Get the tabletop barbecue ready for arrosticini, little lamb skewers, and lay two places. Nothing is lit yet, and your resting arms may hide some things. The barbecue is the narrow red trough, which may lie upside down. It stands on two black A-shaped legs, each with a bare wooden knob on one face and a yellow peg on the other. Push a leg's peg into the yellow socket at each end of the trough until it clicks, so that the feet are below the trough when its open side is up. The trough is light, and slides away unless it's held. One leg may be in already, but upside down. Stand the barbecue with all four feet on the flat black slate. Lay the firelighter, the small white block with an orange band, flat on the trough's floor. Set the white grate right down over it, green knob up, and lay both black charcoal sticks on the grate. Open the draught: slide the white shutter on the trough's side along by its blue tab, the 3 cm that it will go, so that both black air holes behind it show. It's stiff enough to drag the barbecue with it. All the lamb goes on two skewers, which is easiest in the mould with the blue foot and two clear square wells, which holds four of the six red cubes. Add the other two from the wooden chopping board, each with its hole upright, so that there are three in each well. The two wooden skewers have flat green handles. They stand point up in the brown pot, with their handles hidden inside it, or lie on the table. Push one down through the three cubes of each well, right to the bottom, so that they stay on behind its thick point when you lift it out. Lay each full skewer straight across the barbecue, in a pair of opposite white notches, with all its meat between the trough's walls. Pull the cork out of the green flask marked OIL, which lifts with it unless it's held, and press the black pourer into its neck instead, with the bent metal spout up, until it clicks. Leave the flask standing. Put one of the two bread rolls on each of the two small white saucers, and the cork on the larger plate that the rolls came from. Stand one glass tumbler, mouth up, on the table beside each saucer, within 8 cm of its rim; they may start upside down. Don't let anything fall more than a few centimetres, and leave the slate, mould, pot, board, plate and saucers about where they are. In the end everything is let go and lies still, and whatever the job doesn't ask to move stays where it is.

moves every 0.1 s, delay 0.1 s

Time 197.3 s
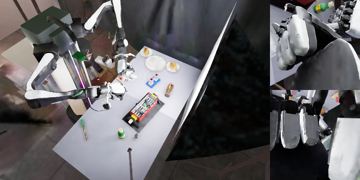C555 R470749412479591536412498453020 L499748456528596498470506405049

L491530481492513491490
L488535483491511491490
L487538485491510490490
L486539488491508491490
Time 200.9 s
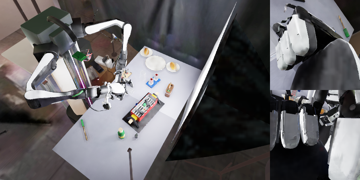C555 R470749412479591536412498453020 L493780447553577466446500416063

L505493499510500513500
L506493499509500513500
L507495500510500512500
L508496501510500512500
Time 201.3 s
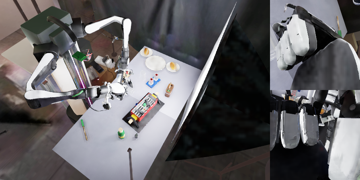C555 R470749412479591536412498453020 L493780446533592478447499415063

L508496500509500512500
L508496499509501511500
L507496499510501511500
L509497499509500511500
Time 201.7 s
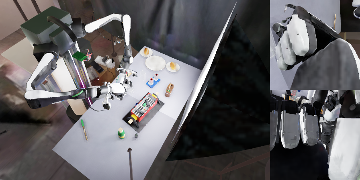C555 R470749412479591536412498453020 L492780446510599492447499415063

L507497498508501512500
L504499496509502513500
L505499496509502512500
L503499495508502512500
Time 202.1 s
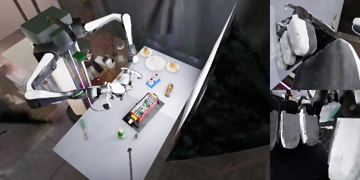C555 R470749412479591536412498453020 L493780447488599508448500415063

L504499496508502513500
L505500497508502513500
L505501496509501513500
L503501497509501514500
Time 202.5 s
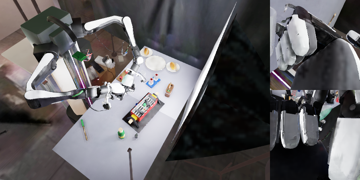C555 R470749412479591536412498453020 L493779447470593519447500415063

L502501496509502514500
L502502496509501515500
L502502496509501515500
L502502496509501515500
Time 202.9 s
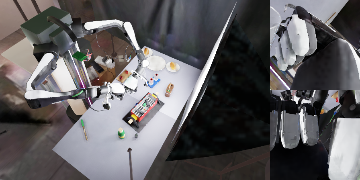C555 R470749412479591536412498453020 L494780447448579533447501415063

L501502496505501508500
L501502496
L498501498
hold
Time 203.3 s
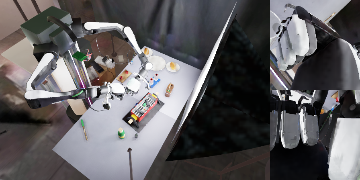C555 R470749412479591536412498453020 L495780446440571538447501415063

hold
L500500500500501500460
L500500500500500500460
L500500499500500500460
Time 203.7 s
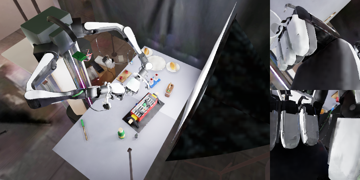C555 R470749412479591536412498453020 L494780446441571538446501416052

L500500500500500500460
L500500500500500500460
L500500500500500500460
hold
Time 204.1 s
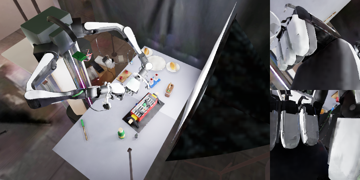C555 R470749412479591536412498453020 L494780446441571538446501416050

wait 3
L503489500499499498490
L505477501498498496490
L515477499494495490490
L525483499492493486490
L533488501493491484490
